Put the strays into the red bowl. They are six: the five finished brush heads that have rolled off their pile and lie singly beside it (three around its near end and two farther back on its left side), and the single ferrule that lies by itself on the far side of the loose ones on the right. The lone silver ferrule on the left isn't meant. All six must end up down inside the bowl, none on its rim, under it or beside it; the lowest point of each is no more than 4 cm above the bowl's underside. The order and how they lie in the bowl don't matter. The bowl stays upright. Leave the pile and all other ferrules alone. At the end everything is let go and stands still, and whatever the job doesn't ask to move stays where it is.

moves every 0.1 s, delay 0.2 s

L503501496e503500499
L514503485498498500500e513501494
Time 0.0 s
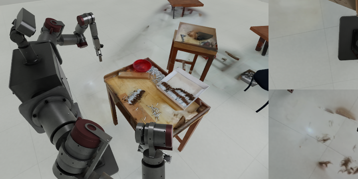C547 R528695317526596512589481459082e515651260 L422695523500600498541498409082e383648548

L524506471496497502500e526501488
L534509457495497503500e538500482
L542509445495496503500e547498475
L546509436496495504500e553493467
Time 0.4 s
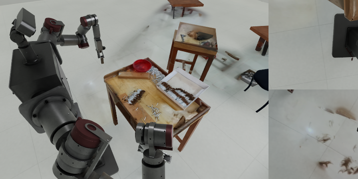C547 R528695317526596512589481459082e515651260 L432698510495600491546495412082e394648542

L549508431499495504500e558487459
L550507429503494503500e559481452
L549506431507492500500e556475445
L549505435511492497500e550470440
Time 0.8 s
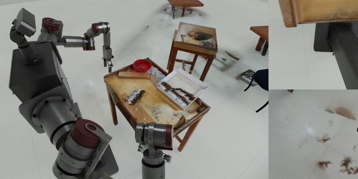C547 R528695317526596512589481459082e515651260 L448703486489599490555497417082e412643528

L549502443513492494500e543466436
L550498451514491490500e534465435
L550494459515491487500e524465436
L548490467514491485500e516467440
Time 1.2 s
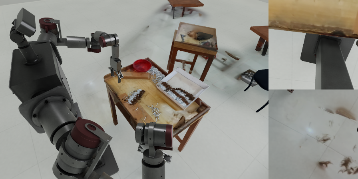C547 R528695317526596512589481459082e515651260 L467705464495600506568507427082e429632505

L545486474512492484500e509472447
L540483480510494484500e504477456
L531484484507497487500e501483467
L519489490504499492500e500489479
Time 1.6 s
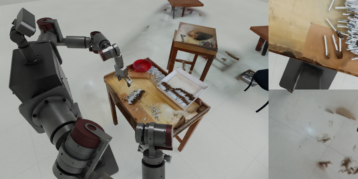C547 R528695317526596512589481459082e515651260 L486701453515596524579503439082e435621484

L508494495502500496500e500495490
L503496498
L502497498
L503498498
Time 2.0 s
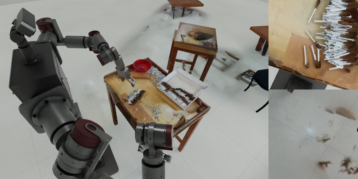C547 R528695317526596512589481459082e515651260 L489700452519595527580501440082e435618479

L503498498
L502497498
L501498499
hold
hold
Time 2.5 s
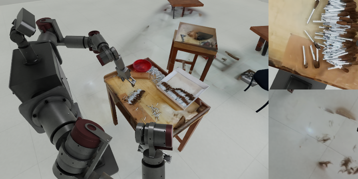C547 R528695317526596512589481459082e515651260 L489699451519594527580501439082e435618479

hold
L500500500500500500460
L500500500500500500460
L500500500500500500460
L500500500500500500462
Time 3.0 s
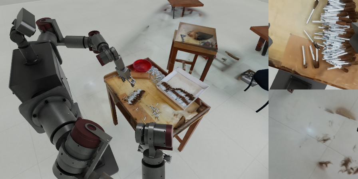C547 R528695317526596512589481459082e515651260 L489699451519594527580501439046e435618479

L500500500500500500476
L500500500500500500489
hold
hold
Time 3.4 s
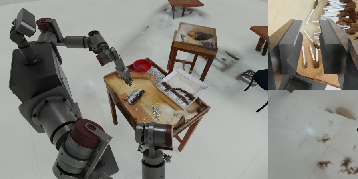C547 R528695317526596512589481459082e515651260 L489699451519594527580501439016e435618478

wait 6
L496510495500498500500e500501497
L484533485498494501500e499504492
L472551480497492502500e499506490
L473544487499493502500e499505492
L486521496e499503495
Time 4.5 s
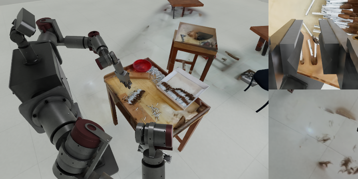C547 R528695317526596512589481459082e515651260 L483713446516595526585500448016e435619476

L497505499
hold
hold
hold
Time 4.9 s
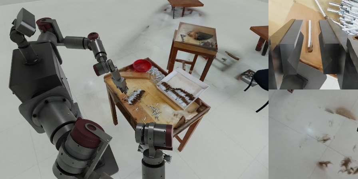C547 R528695317526596512589481459082e515651260 L480716445515595527586501449016e434621475

L499508500e500503501
L498522500500502500500e499509500
L497526500e499510500
L497514500e500505501
L499503500
hold
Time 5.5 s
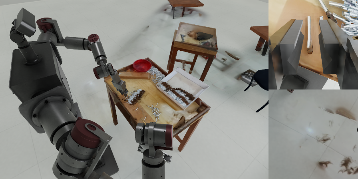C547 R528695317526596512589481459082e515651260 L480723445516595527585501447016e434623474

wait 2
L499501501499500500495
L499502502499501501495
L500502502
hold
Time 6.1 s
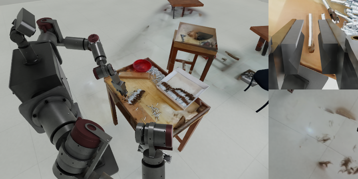C547 R528695317526596512589481459082e515651260 L479724445516595526584501446011e434623475

L500502501
L500502501
L499502500
L500503500
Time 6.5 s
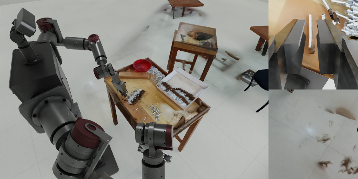C547 R528695317526596512589481459082e515651260 L479724445515595526584501446011e434623475

hold
hold
L500502500
L500503500
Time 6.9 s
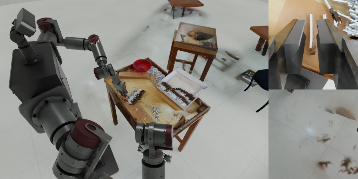C547 R528695317526596512589481459082e515651260 L479725445515595526584501446011e434624475

L500503500
hold
L500502500
hold
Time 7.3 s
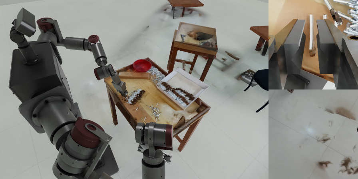C547 R528695317526596512589481459082e515651260 L479726445515595526585501447011e434624475

L499502500
L500502500
L500502500
hold
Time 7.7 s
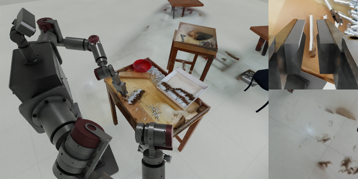C547 R528695317526596512589481459082e515651260 L479727445515595526585501447011e434625475

L500502500
hold
L500502500
hold
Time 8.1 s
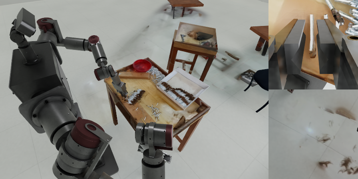C547 R528695317526596512589481459082e515651260 L479727446515595526585501447011e434625475

L500502500
L500502500
L499502499
L499502499
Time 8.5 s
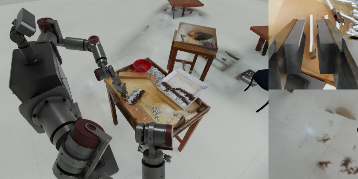C547 R528695317526596512589481459082e515651260 L479728446515595526585501447011e434626475

hold
L500502500
L500500500
L500500500
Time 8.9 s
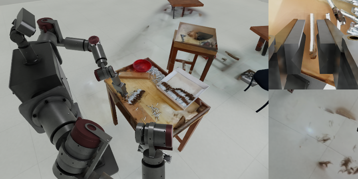C547 R528695317526596512589481459082e515651260 L479728445515595526584501446011e434626475

L502498500
L500497499
L499499500
L500500500500500500489
L500500500500500500489
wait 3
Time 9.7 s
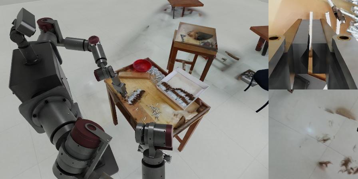C547 R528695317526596512589481459082e515651260 L479728445515595526584501446003e434625475

hold
L500492500
L500485500
L504465506500506496498
L507449512500512492498
L513443519500515490498
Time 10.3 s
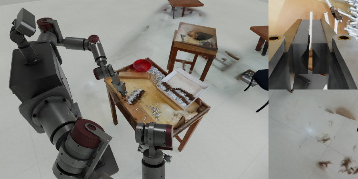C547 R528695317526596512589481459082e515651260 L478719446520595524581499441003e434619481

L513445521501515489498
L509469514500507493498
L505490506
hold
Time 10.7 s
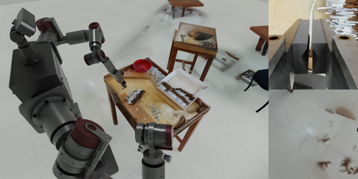C547 R528695317526596512589481459082e515651260 L483702452534592521570490429003e435610492

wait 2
L502500502e500500501
L508501507499501501498e499500507
L516502515498502502498e498502515
L523503525497502501498e496504523
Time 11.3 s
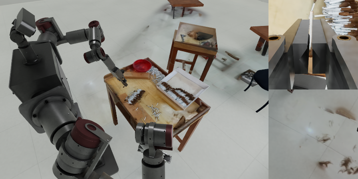C547 R528695317526596512589481459082e515651260 L485702454534592519568490428003e434610497

L529503533496502501498e494505530
L534503543496502500498e491505534
L537503554496502498498e488506538
L538502564497503497498e485507540
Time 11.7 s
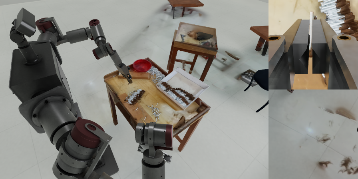C547 R528695317526596512589481459082e515651260 L496703465534593513565487425003e431611507

L535501571499502496498e483507538
L531500579500501495498e480507537
L526499582501502495498e478506536
L519498580503502495498e479506531
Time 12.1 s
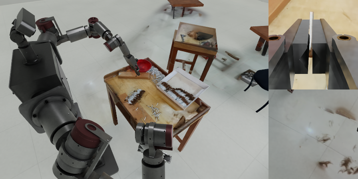C547 R528695317526596512589481459082e515651260 L511703493540591509559482421003e425613522

L513497577504501495498e479505527
L507498566503500496498e482504522
L504498551503499497498e486503516
L501499531e491502509
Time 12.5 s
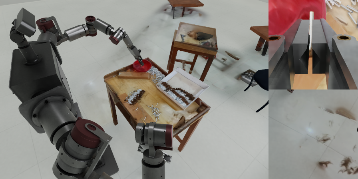C547 R528695317526596512589481459082e515651260 L518702524547588512554483418003e417615532

L500500512e496500504
L500500503
hold
hold
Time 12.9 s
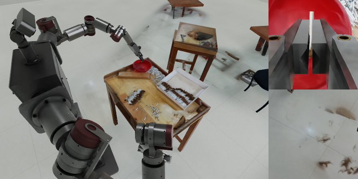C547 R528695317526596512589481459082e515651260 L518702531548587514555483418003e415617535

hold
L494518501499501502498e500507500
L484550501498501507498e503520496
L479558501498499508498e504523493
L487533499499499505498e502513496
L496509499
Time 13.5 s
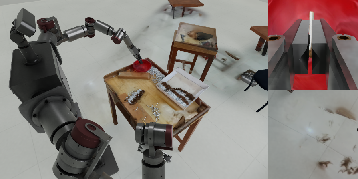C547 R528695317526596512589481459082e515651260 L513716533542590513556486418003e415620535

hold
hold
hold
L501501498499501500514
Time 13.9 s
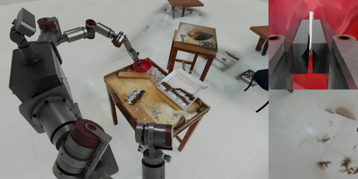C547 R528695317526596512589481459082e515651260 L512719533540591513556487419003e415623534

L501500498499501499512
L499479496503502500509
L498458495507505501500
L500446490510508499500
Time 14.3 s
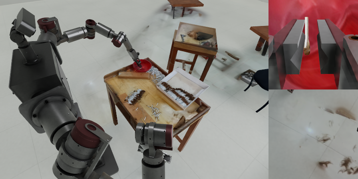C547 R528695317526596512589481459082e515651260 L511717531540591513555488417013e415620534

L498444484513510499500
L499465490508506500500
L501488497
hold
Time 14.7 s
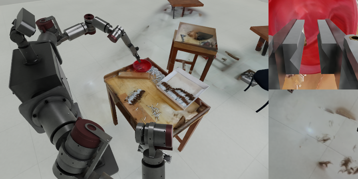C547 R528695317526596512589481459082e515651260 L511697527542588521545499411013e416613534

hold
hold
L500502495e502501498
L500508481501500501500e508503491
L498515461e516506481
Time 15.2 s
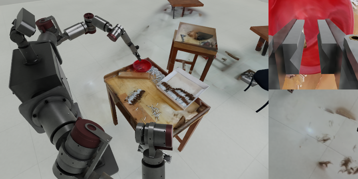C547 R528695317526596512589481459082e515651260 L511697526542588521546499411013e417612532

L496521443501501502500e521508472
L492525431502502503500e525511464
L488527422502502502500e525513457
L484526420e522514456
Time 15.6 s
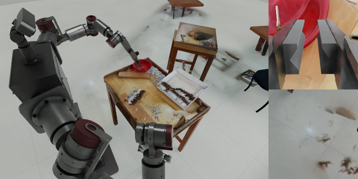C547 R528695317526596512589481459082e515651260 L509705506539589522547501412013e424615523

L481524420e519515454
L479521425500502499500e515514456
L479517435499502498500e510512462
L482512450500503498500e506509470
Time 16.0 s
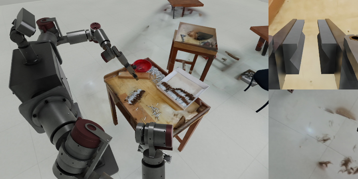C547 R528695317526596512589481459082e515651260 L502714474540589523548501412013e431620506

L489507469e503506481
L495502487e501503492
L499500497
hold
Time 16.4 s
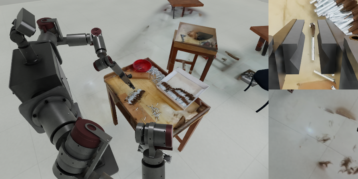C547 R528695317526596512589481459082e515651260 L497718461542588522545501411013e434623497

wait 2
L499508499e500505500
L496521497e499513497
L495524497e499514496
L496514498e499508498
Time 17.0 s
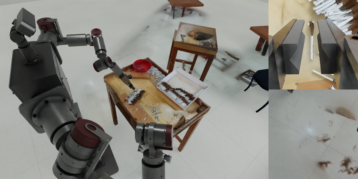C547 R528695317526596512589481459082e515651260 L497721460542588522545501411013e434624496

L499504500
hold
hold
hold
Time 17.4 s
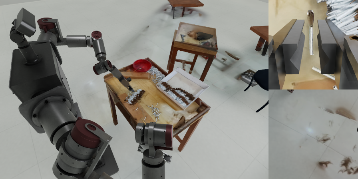C547 R528695317526596512589481459082e515651260 L496725460542588522545501411013e433627496

L500501500
L500502500499499500500
L499502501
L499502501
L500502500
L500503500
hold
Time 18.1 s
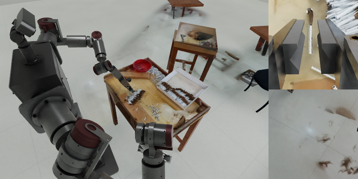C547 R528695317526596512589481459082e515651260 L495725459542588521546500411013e433628496

L500502500
L500502500
L500502500
L500502501
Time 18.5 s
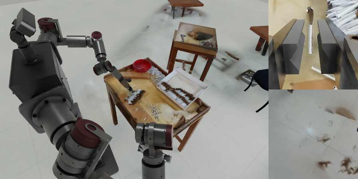C547 R528695317526596512589481459082e515651260 L496726459541588521546500411013e433628496

L500503500
L500502500
hold
hold
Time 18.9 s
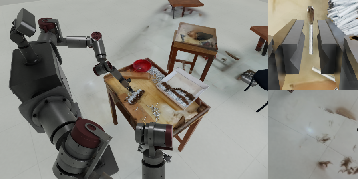C547 R528695317526596512589481459082e515651260 L496727460541588522546500411013e433629496

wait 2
L500501500
L500502500
hold
L500502500
hold
L500502500
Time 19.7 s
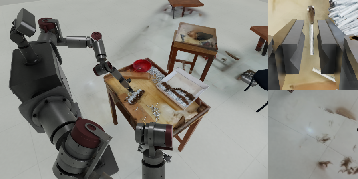C547 R528695317526596512589481459082e515651260 L496728460541588522546500411013e433629496

hold
L500502500
L500502499
L500500500
hold
